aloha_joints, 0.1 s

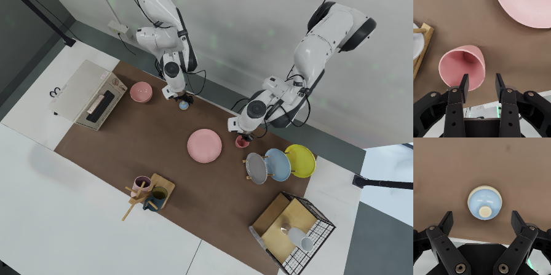R joints 23 -23 26 -156 14 134 30, 244 -126 57, -1 0 -100, 16 -99 0, 88. L joints -16 -41 -10 -159 -4 119 0, 305 303 134, 2 7 -100, -33 -94 -7, 42. Camera 570 216 967, -19 -10 -98, -46 89 0
[-0.280, -0.724, -0.182, -2.772, -0.063, 2.071, 0.006, 0.48, 0.396, -0.394, 0.461, -2.727, 0.237, 2.340, 0.520, 1.00]

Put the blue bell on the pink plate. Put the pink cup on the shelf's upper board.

[-0.280, -0.713, -0.186, -2.793, -0.063, 2.101, 0.004, 0.48, 0.392, -0.371, 0.465, -2.737, 0.235, 2.372, 0.521, 1.00]
